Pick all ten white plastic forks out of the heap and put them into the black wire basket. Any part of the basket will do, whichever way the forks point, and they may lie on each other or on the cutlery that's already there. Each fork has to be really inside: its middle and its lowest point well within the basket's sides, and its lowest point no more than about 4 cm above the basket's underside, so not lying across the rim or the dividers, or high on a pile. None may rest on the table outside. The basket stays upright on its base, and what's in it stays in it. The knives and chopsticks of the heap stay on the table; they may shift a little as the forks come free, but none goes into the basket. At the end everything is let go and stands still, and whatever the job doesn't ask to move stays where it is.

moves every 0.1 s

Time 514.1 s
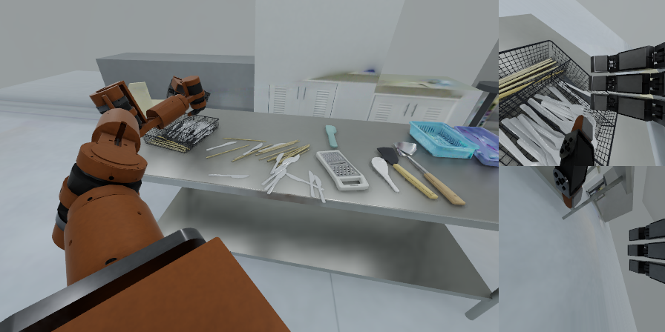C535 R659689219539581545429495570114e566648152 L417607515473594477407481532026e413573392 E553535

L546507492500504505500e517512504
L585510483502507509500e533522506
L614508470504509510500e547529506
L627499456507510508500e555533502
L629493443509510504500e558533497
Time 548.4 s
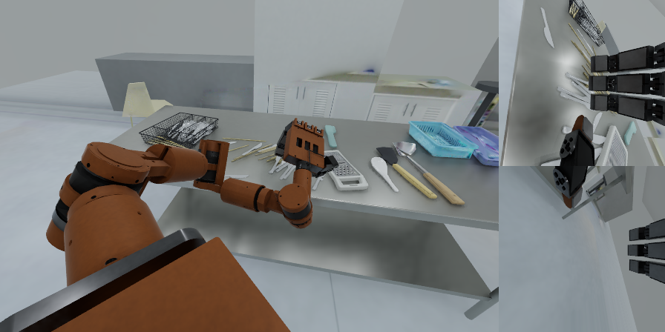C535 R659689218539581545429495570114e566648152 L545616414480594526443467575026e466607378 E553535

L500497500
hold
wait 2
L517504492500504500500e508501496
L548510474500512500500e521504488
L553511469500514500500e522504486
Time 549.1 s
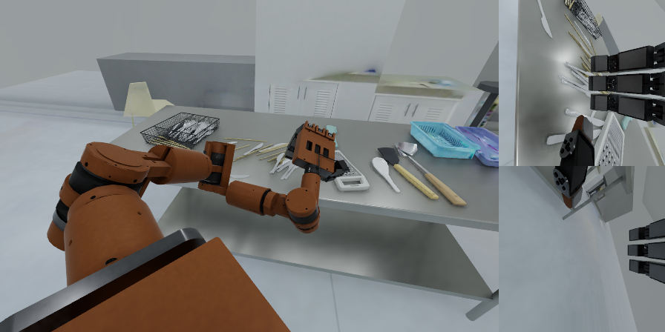C535 R659689218539581545429495570114e566648152 L556618407483595528451467581026e470607376 E553535

L526506483500507500500e511502493
L505501496
hold
hold
hold
L500507500
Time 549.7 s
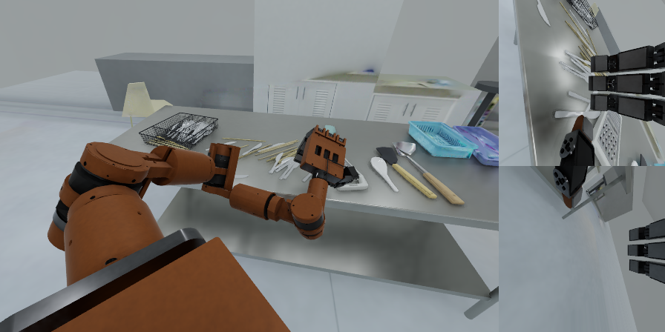C535 R659689218539581545429495570114e566648152 L561619405484595529454467583026e473608374 E553535

L500512500
L499514501500501501500
L499515501
L500512501
L500508500
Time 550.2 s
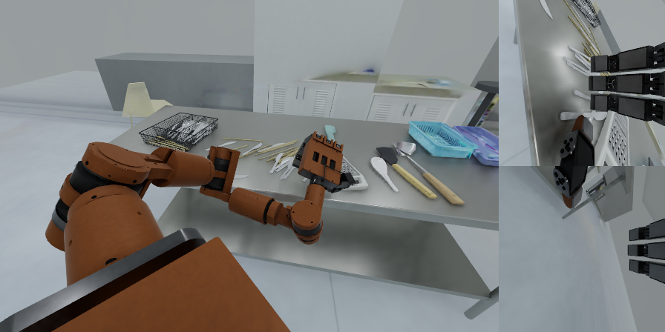C535 R659689218539581545429495570114e566648152 L560625405484594529454467583026e471610373 E553535

L500505500
L500505500
L500505500
L494503502
L489501504
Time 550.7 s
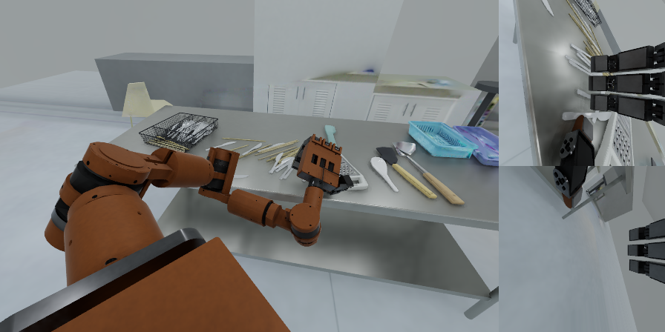C535 R659689218539581545429495570114e566648152 L559627406484594529455467583026e470610373 E553535

L492500503
L492500503
L488500504
L491500503
L492501504
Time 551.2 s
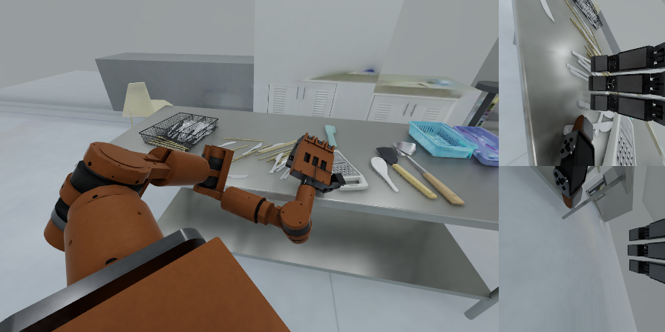C535 R659689218539581545429495570114e566648152 L554627408484594529454467583026e465610376 E553535

L489501504
L492500503
L492500503
L488500504
L492501503
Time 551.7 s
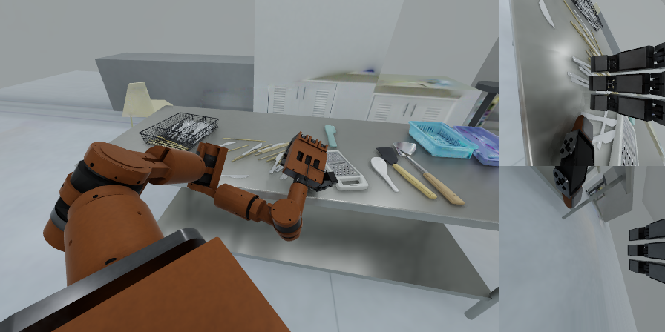C535 R659689218539581545429495570114e566648152 L549627410484594529454467583026e461609379 E553535

L492501503
L489500504
L492500503
L497500502
hold
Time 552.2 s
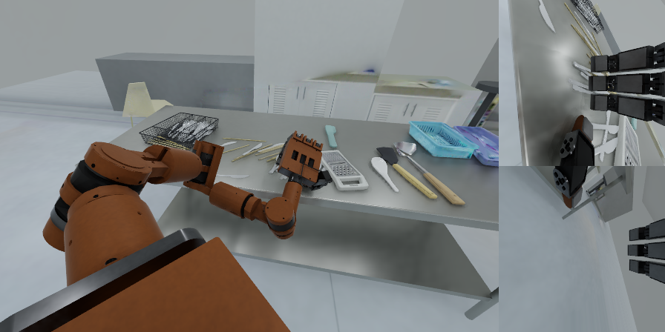C535 R659689218539581545429495570114e566648152 L546627411484594529454467583026e458608380 E553535

L500495500
L500489499
L500486500e504488506
L500486500e505486507
L501490501
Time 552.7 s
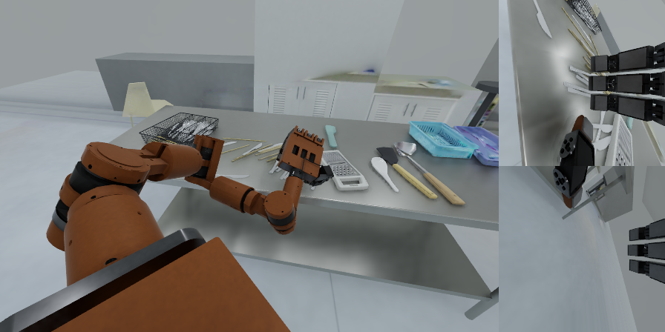C535 R659689218539581545429495570114e566648152 L546622411484594529455467583026e459604382 E553535

L500491500
L500487500
L500486500
L500486500
L500491501
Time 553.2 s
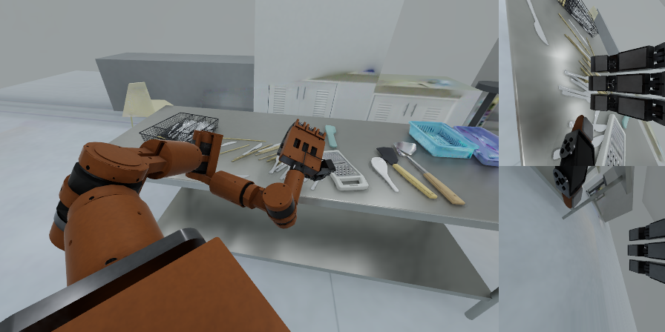C535 R659689218539581545429495570114e566648152 L546616410484594529455467583026e460601384 E553535

L500497500
L500500500
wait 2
L505501500500498500500e507502497
L515503501500495499500e520508489
L524506501500492499500e532513480
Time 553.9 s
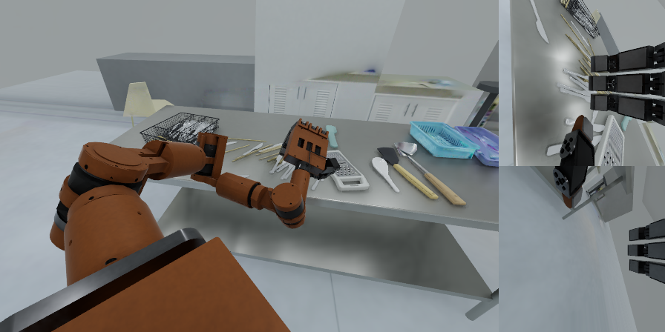C535 R659689218539581545429495570114e566648152 L549616411483594528450467580026e465603381 E553535

L527509498500491500500e538514473
L524509494500492500500e534512473
L516507494499495500500e523508480
L507503496e509503492
hold
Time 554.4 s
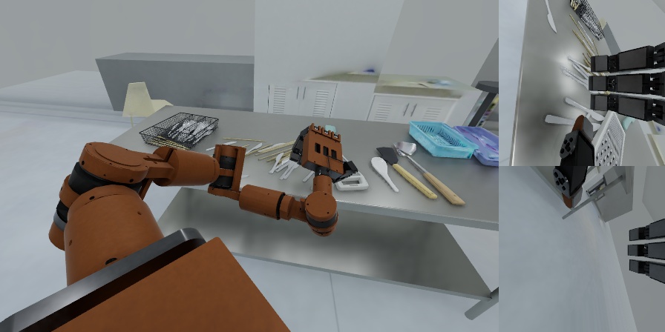C535 R659689218539581545429495570114e566648152 L558619409480595526443468575026e477607371 E553535

hold
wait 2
L500506500
L499512500
L498514500
L499514499501499501500
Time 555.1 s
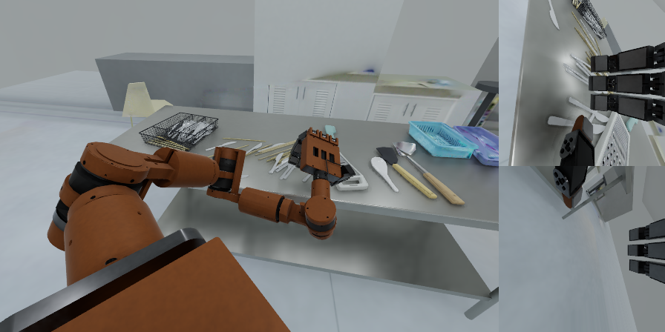C535 R659689218539581545429495570114e566648152 L557624410480595526442467575026e477609371 E553535

L500512499
L500508499
L500505500
L500504500
L500504500
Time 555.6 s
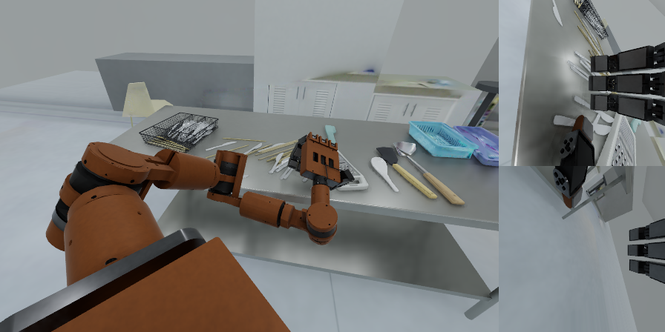C535 R659689218539581545429495570114e566648152 L557627410479594526442467574026e477610369 E553535

L500504500
L500504500
L495503501
L490501503
L488501504
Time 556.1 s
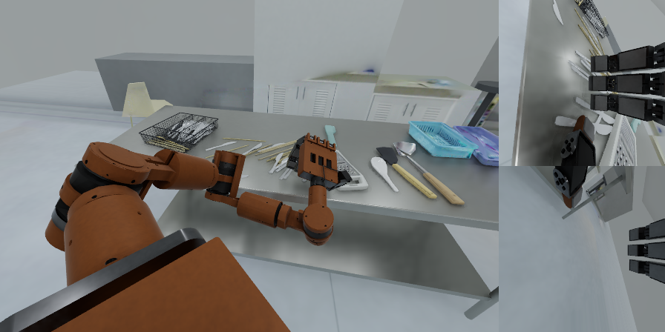C535 R659689218539581545429495570114e566648152 L555628410480594526442467575026e475611370 E553535

L487501504
L488501504
L488501504
L488500503
L488500503
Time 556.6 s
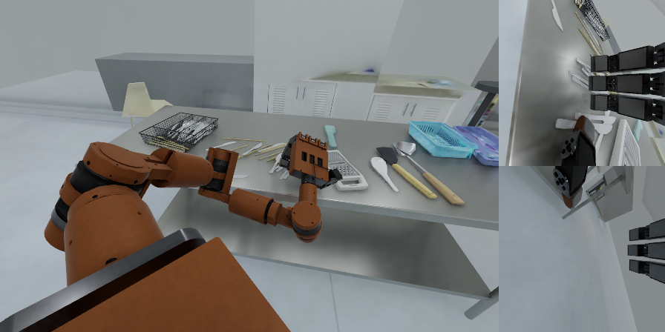C535 R659689218539581545429495570114e566648152 L549628412480594526442467574026e470611374 E553535

L488501504
L488501504
L492501502
L497501501
L500495500
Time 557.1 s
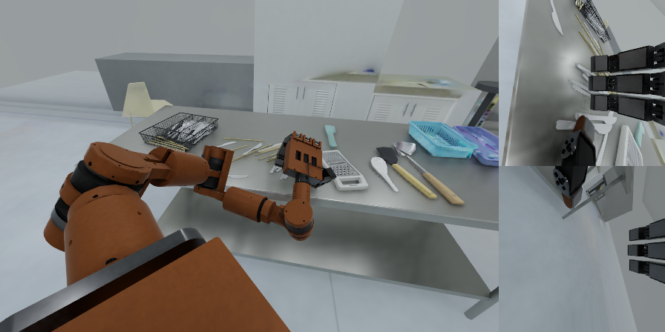C535 R659689218539581545429495570114e566648152 L545628414480594527442467574026e466610376 E553535

L500489500
L500486500
L500486500
L500489500
L500489500
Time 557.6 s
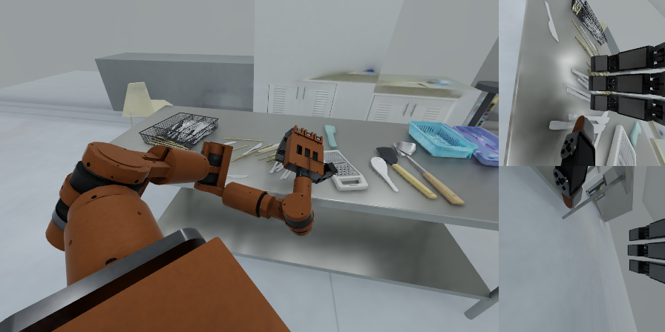C535 R659689218539581545429495570114e566648152 L545622413479594526443466575026e467607377 E553535

L500487500
L500486500
L500486500
L500489500
L500494500
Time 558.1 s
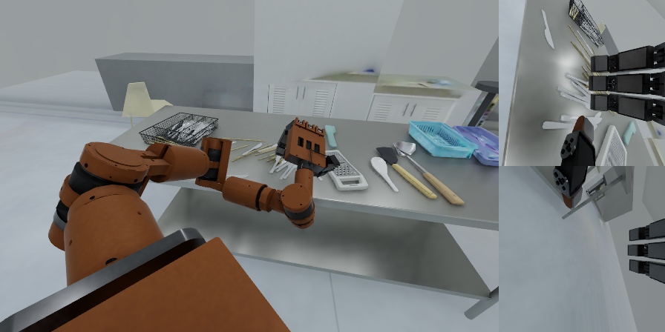C535 R659689218539581545429495570114e566648152 L545615413479594526443466575026e467605379 E553535

hold
hold
hold
L501495498500500500515
L502489496500500500515
L502487495
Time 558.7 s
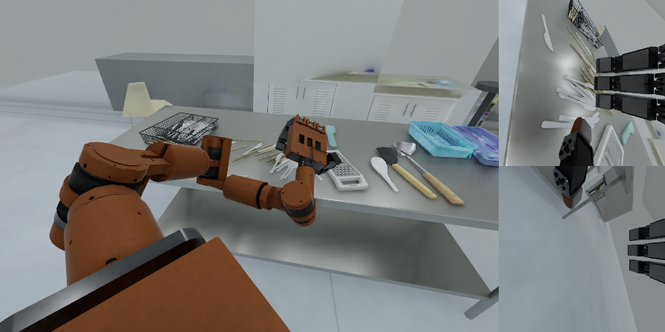C535 R659689218539581545429495570114e566648152 L545612412479594527442466574041e468603379 E553535

L502487495
L502487495
L502488495
L502487495
L501490496
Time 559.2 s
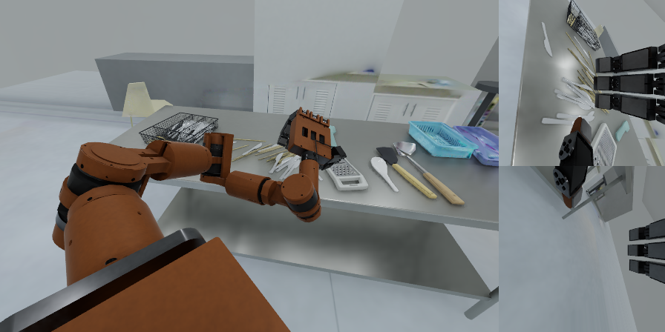C535 R659689218539581545429495570114e566648152 L546605410479594527442466574040e471601379 E553535

L501492494500500499540
L502491492500499500540
L503490491500498500512
L504490491500497499500e513505490
L503489491e512507489
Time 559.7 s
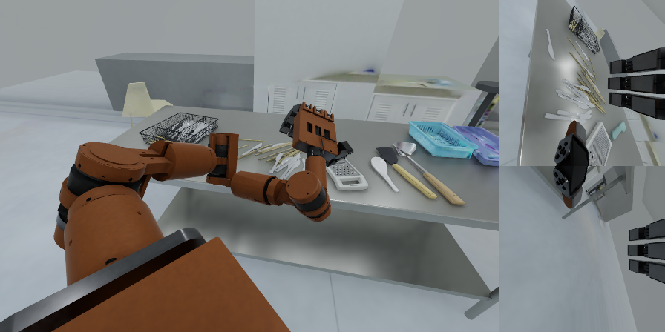C535 R659689218539581545429495570114e566648152 L547600406479594526440466572081e477601376 E553535

L503490492500498500500
L503492492
L503491491500498499500
L503489491500497499500
L503489491
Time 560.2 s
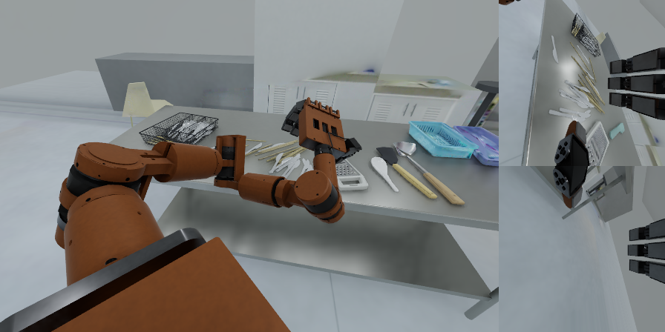C535 R659689218539581545429495570114e566648152 L549595401478594525437466570081e483600372 E553535

L503490491499498500500e511502490
L503491493e510503490
L503490493500498499500
L503490491
L503490490500498500500
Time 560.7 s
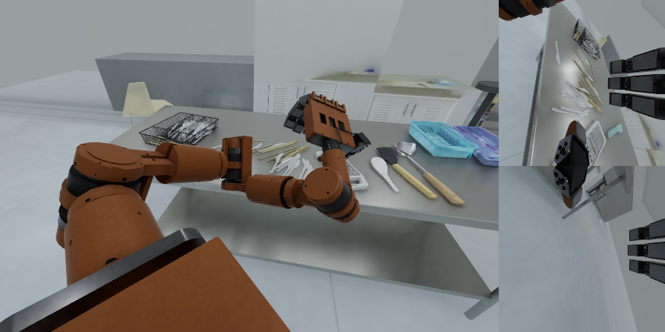C535 R659689218539581545429495570114e566648152 L550590396477594524435467568081e488599368 E553535

L503490491500497500500
L503489491
L502491492500498500500
L501496496e505503493
Le501505496
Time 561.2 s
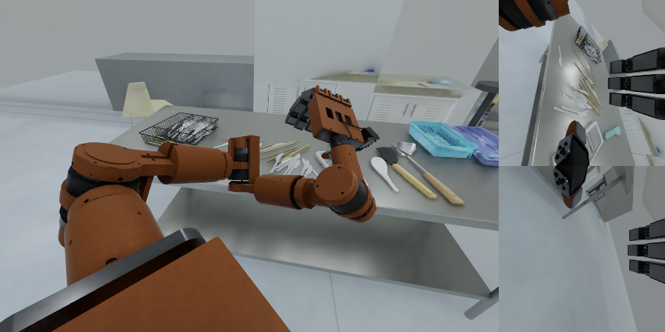C535 R659689218539581545429495570114e566648152 L551585393476594523432467565081e493597365 E553535

hold
hold
hold
hold
hold
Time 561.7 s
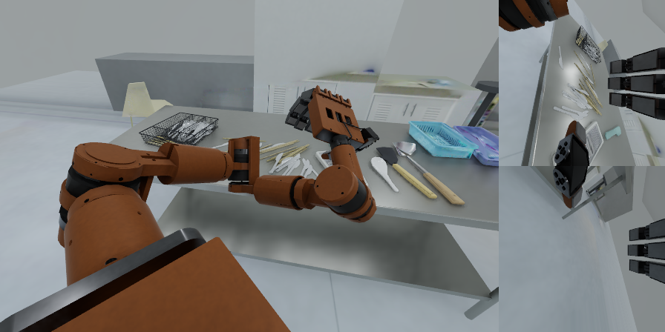C535 R659689218539581545429495570114e566648152 L551586393476594523432467565081e493598364 E553535

hold
hold
hold
hold
hold
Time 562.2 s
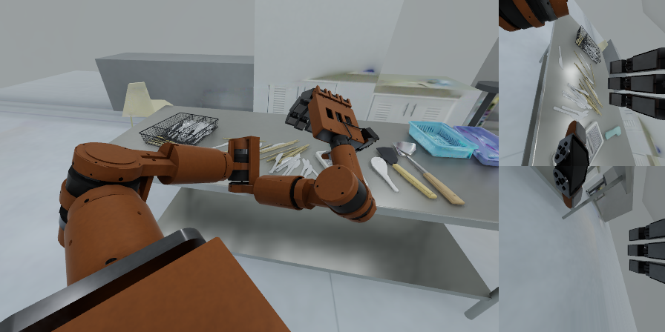C535 R659689218539581545429495570114e566648152 L551586393476594523432467565081e493598364 E553535

hold
hold
hold
